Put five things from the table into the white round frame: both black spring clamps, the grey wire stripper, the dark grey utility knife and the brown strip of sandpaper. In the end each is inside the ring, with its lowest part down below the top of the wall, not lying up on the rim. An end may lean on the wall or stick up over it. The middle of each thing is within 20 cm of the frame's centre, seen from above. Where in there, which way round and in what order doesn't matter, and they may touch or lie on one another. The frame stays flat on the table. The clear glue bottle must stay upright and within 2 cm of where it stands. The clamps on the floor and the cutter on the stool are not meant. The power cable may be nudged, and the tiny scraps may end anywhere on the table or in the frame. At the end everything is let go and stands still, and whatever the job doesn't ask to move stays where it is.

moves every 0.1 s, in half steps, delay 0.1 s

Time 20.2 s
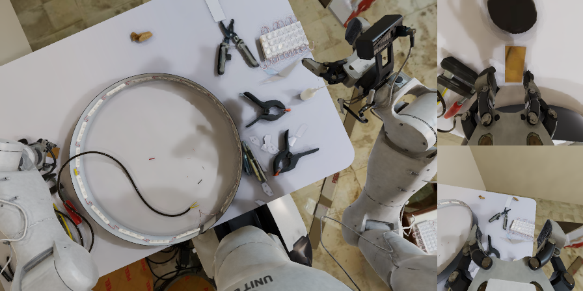C591 R555615308440528575578501562121e598640195 L358687244474596502520503598055e423602185

L505504496500510491500
L507502495501520485500
L506502494499512488500
L499502493e496486507
L498502495500498500495
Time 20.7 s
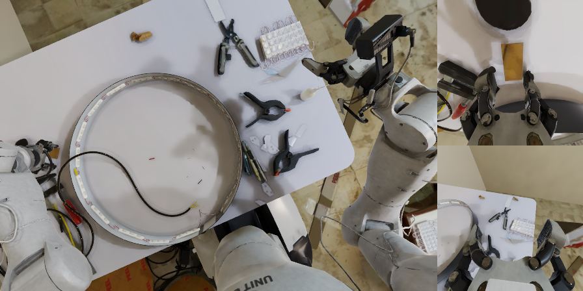C591 R555615308440528575578501562121e598640195 L359687244481598505529501596055e422599186

L497502496500498500495
L497502496500500500490e498494504
L499502497500500500490
L499502497500500500490
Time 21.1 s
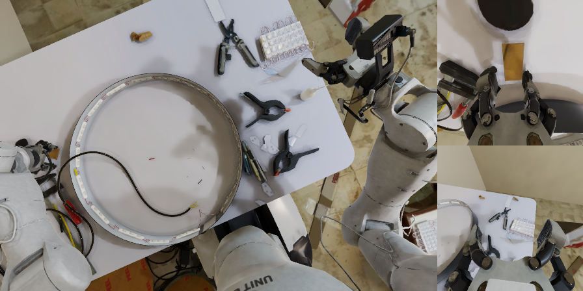C591 R555615308440528575578501562121e598640195 L359687243480598505529501596046e422599186

L499502497500500500490
L501504498500500500490
L501504498500500500490
L501504498498500499490
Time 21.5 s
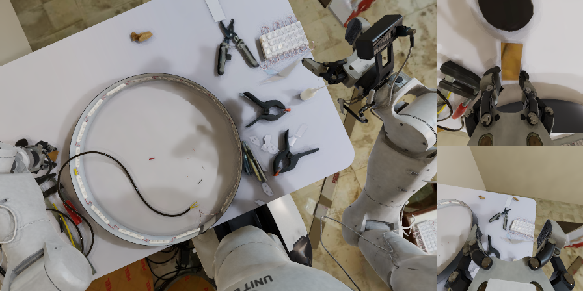C591 R555615308440528575578501562121e598640195 L358687243480598505529501596036e422599185

L501504498498500499490
L503502499500500500490e501502498
L503502499500500500495e501510494
L501504498500500500495
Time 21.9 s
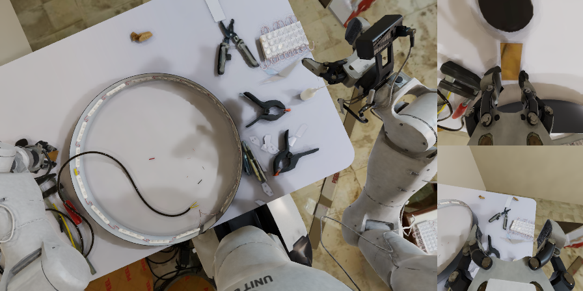C591 R555615308440528575578501562121e598640195 L358687243480598505529501596035e421598186

L502504496498500499495
L502504496498500499505
L503504499
L503502499e503510495
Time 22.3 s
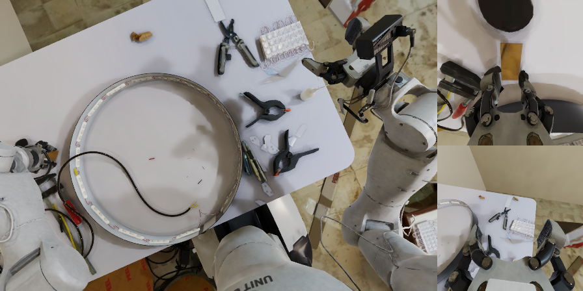C591 R555615308440528575578501562121e598640195 L358687243481598505528501596035e421598186

L502502496e502514492
L502504496e503516490
L501504498
L501504498e501510494
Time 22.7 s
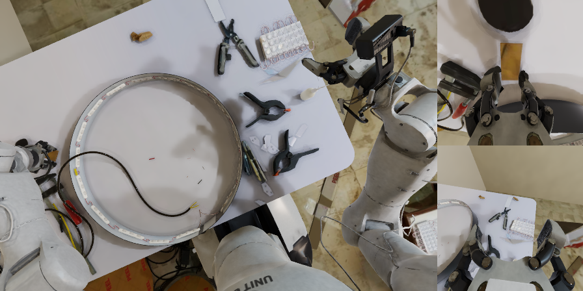C591 R555615308440528575578501562121e598640195 L358687243481598505528501596035e421597187

L502502496e503516490
L502502496e502520488
L502504496
L501504498
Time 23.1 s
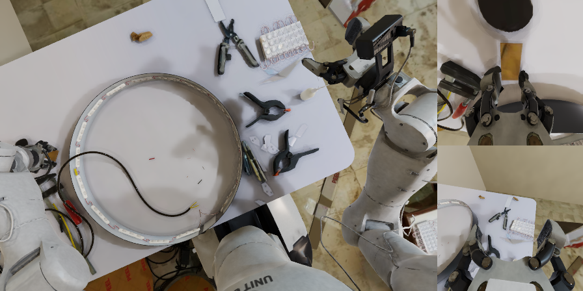C591 R555615308440528575578501562121e598640195 L358687243481598505529501596035e421597187

L501504498
L502502496e502514492
L502504496e502520488
L502504496
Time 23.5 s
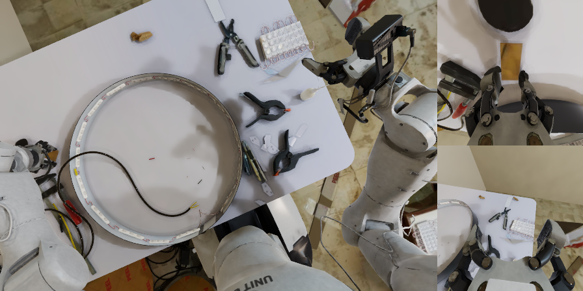C591 R555615308440528575578501562121e598640195 L358687243481598505529501596035e421597187

L502504496e501510494
L501504498
L501504498
L502502496e502514492
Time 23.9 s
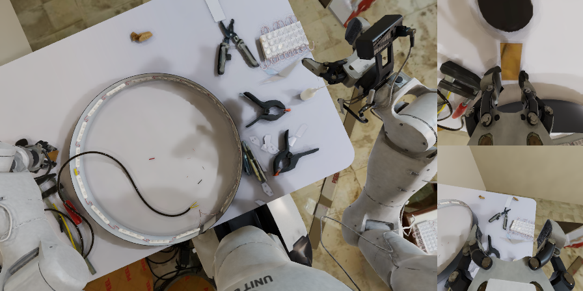C591 R555615308440528575578501562121e598640195 L358687243481598505528501596035e421597187

L502504496e502520488
L502504496
L502504496e501510494
L502504496
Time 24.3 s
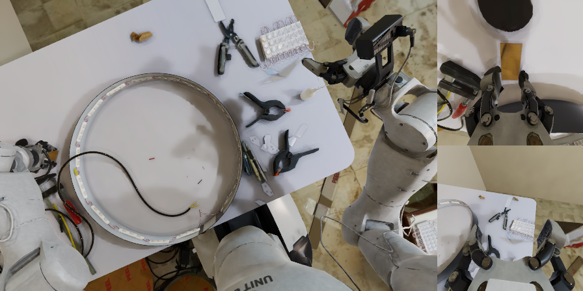C591 R555615308440528575578501562121e598640195 L358687243481598505529501596035e422599185

L508466498
L516428500
L535394510503514506500
L561378517505526507505
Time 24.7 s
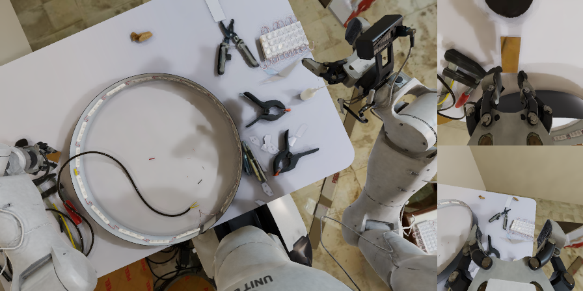C591 R555615308440528575578501562121e598640195 L363679242484599503529502596030e421604179

L595400517503540506500
L500500500500500500505
L500500500500500500505
L512482499
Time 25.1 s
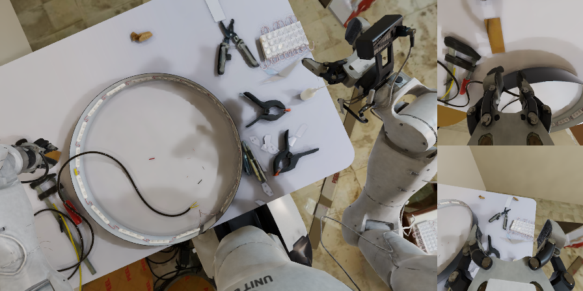C591 R555615308440528575578501562121e598640195 L373669243487599506538499593023e414604168

L514470517504508505500
L495490502
L495490502e508508502
L495490502e507508504
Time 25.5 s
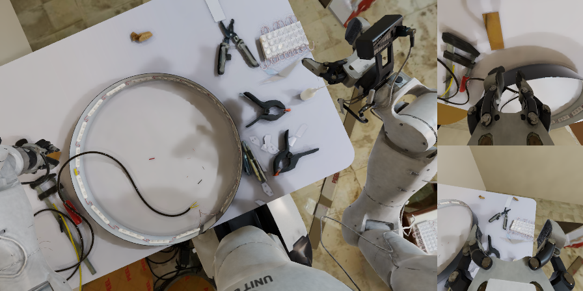C591 R555615308440528575578501562121e598640195 L374666244485599508540499591022e414605167

L502492508
L498494504
L495494502
L495496502
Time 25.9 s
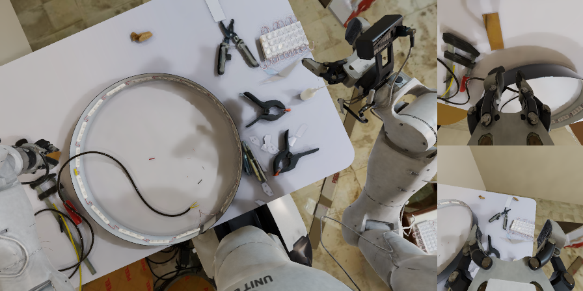C591 R555615308440528575578501562121e598640195 L375666245485598509541498591022e414605167

hold
hold
hold
hold
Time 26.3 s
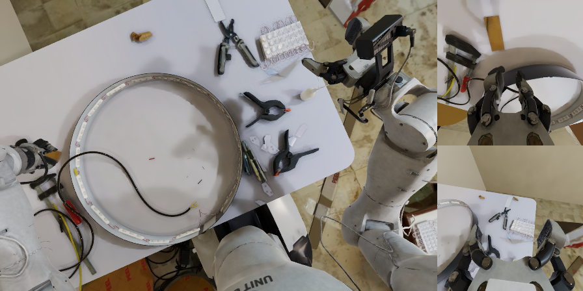C591 R555615308440528575578501562121e598640195 L374665246485598509541498591022e414605168

L467514498499496502534
L432526500498492504534
L422552489497488505523
L432570483497488505506
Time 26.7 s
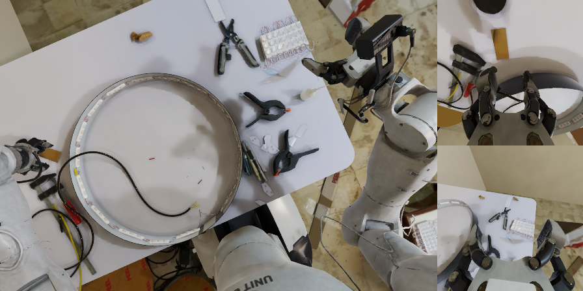C591 R555615308440528575578501562121e598640195 L363671245481598508537500593055e416603173

L461576483497492501500
L485568490
L497548496
L501532498
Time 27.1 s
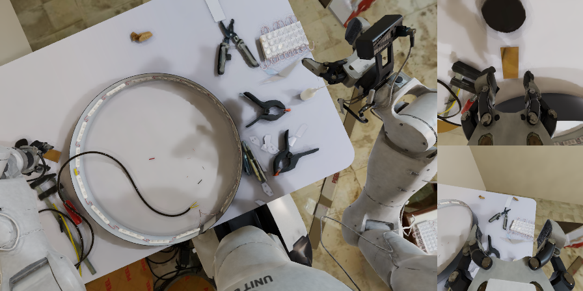C591 R555615308440528575578501562121e598640195 L358684242480598506534501594056e418601180

L499514502
L501504503
L499500502502500501494e497504494
L499498502502500501494e498506492
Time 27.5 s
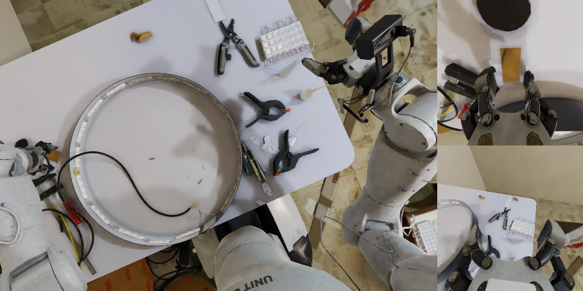C591 R555615308440528575578501562121e598640195 L359686243481598507534500594054e419600182

L494500494499500502487
L499500497500498500487
L500500500500500500487
L501500503500500500491
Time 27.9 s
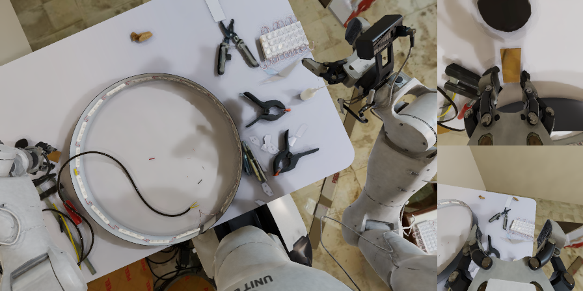C591 R555615308440528575578501562121e598640195 L358686243480598506534501594037e419600182

L498500499500500500495
hold
hold
hold
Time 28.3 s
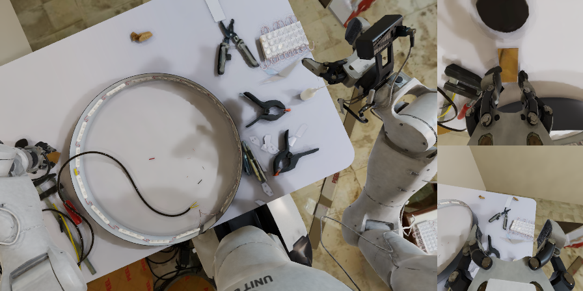C591 R555615308440528575578501562121e598640195 L358686243480598506534501594033e419600182

hold
L514500496497504496500
L524500493496508491500
L526500494495508488500
L526500494495508488500
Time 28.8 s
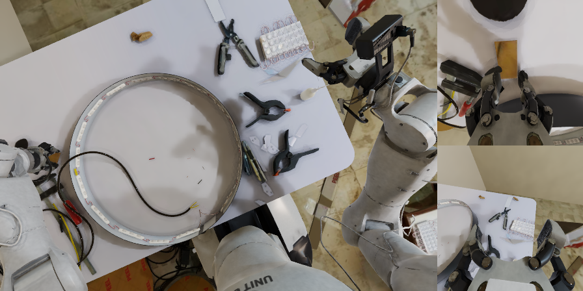C591 R555615308440528575578501562121e598640195 L362686242486599505538501592033e419600181

L530498496493508487500
L531498497493510487500
L520498502498506492500
L505500503
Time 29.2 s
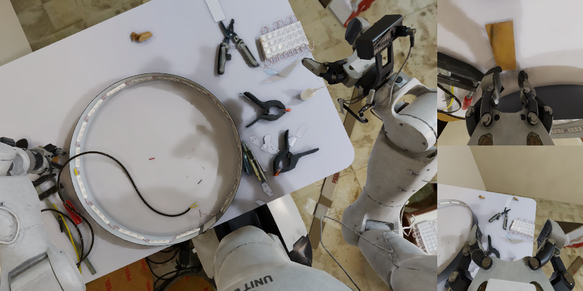C591 R555615308440528575578501562121e598640195 L367686241494600501543501590033e419599183

hold
L501498503
L502498505
L503498504
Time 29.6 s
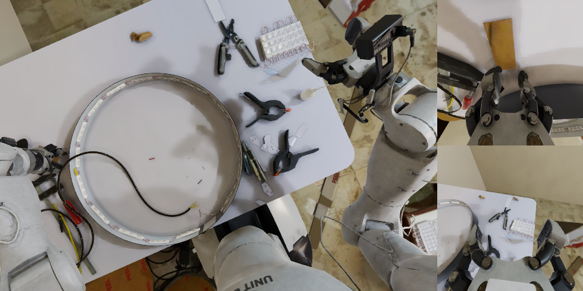C591 R555615308440528575578501562121e598640195 L367686241494600502543501590033e419599183

hold
hold
hold
hold
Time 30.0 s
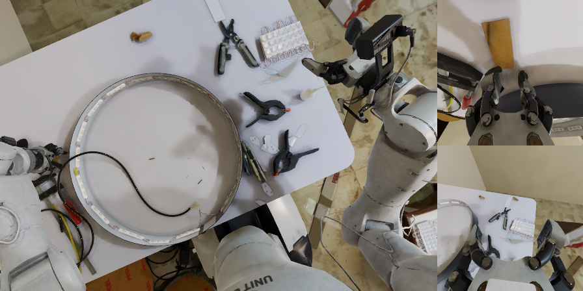C591 R555615308440528575578501562121e598640195 L367686241494600502543501590033e419600182

L484494500502494508523
L467488502506488515523
L459494505507488517515
L459504505507488517500
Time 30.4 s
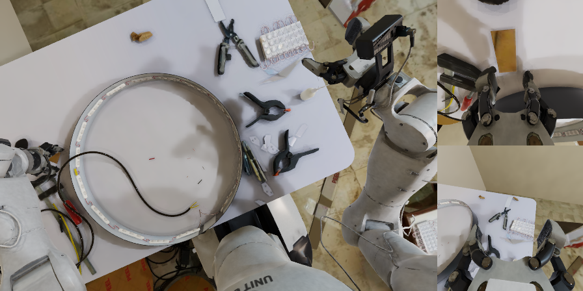C591 R555615308440528575578501562121e598640195 L362685242486599504537501593055e419600181

L474512502504494509500
L490520501
L498512504
L503502504
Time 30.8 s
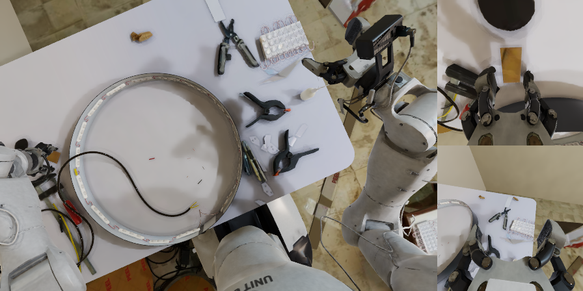C591 R555615308440528575578501562121e598640195 L358687242482598506534501594055e419599182

L504502500500500500494
L504502500500500500494
L501502498498500499487e502496505
L499504497498500499487e501494507
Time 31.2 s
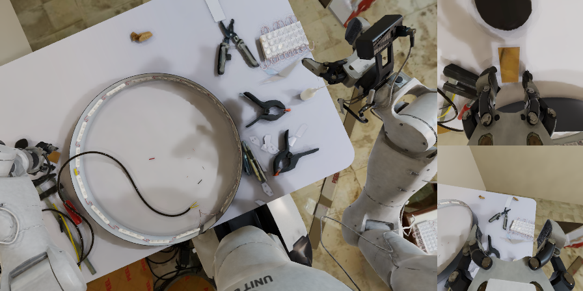C591 R555615308440528575578501562121e598640195 L358687242482598506535501594047e419599183

L501502498500500500487
L502504496499500502491
L502504496499500502494
L501504498
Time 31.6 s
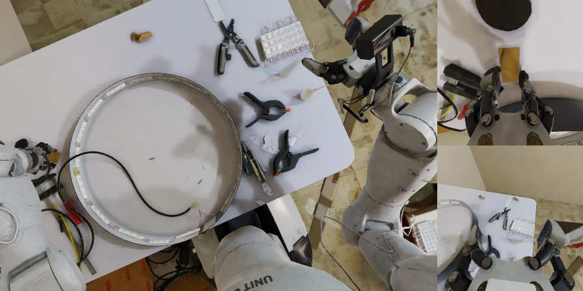C591 R555615308440528575578501562121e598640195 L358687243481598506534501594035e419599183

L500504496e501494507
L500504496
L502504496498500499507e502496505
L502504496e502496505
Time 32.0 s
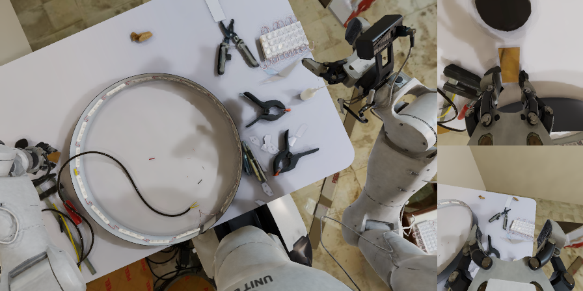C591 R555615308440528575578501562121e598640195 L358687243482598506534501594035e419599183

L502504496
L500504496
L500504496
L502504496
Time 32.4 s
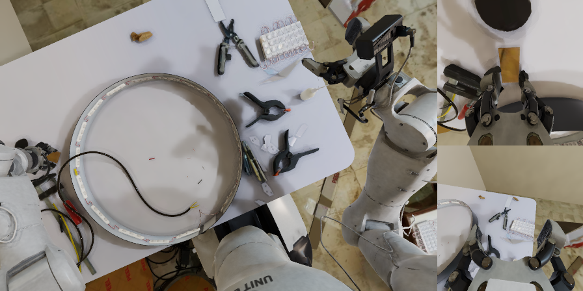C591 R555615308440528575578501562121e598640195 L358687243482598506534501594035e419598184

L502504496
L501504498
L501502498
L502502496
